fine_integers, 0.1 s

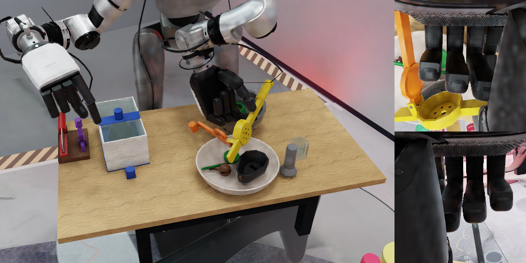R 209 -294 360, 16 39 -91, 91 31 29, 44, tips 6 84 207, -10 178 199, -14 78 131, -32 79 122, -51 87 115. L 208 67 292, 68 73 8, 11 -21 97, 15, tips -57 -100 196, -69 -159 185, -50 -79 119, -66 -78 108, -83 -83 96. Camera 949 -281 874, -76 22 -62, 28 96 0
20941,-29394,36005,-16759,-24698,-6346,4418,578,8400,20692,-1000,17835,19903,-1427,7828,13082,-3173,7944,12183,-5149,8714,11529,20757,6681,29211,8946,16875,19955,1514,-5710,-10014,19592,-6946,-15948,18487,-4971,-7931,11910,-6560,-7845,10809,-8320,-8320,9570

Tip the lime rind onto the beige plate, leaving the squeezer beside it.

20950,-29412,36014,-16773,-24690,-6363,5394,570,8468,20715,-999,17799,19906,-1425,7825,13073,-3172,7943,12179,-5148,8713,11527,21442,6585,29888,8445,16809,20096,0,-5702,-9957,19584,-6944,-15935,18485,-4967,-7929,11903,-6556,-7844,10802,-8318,-8319,9566
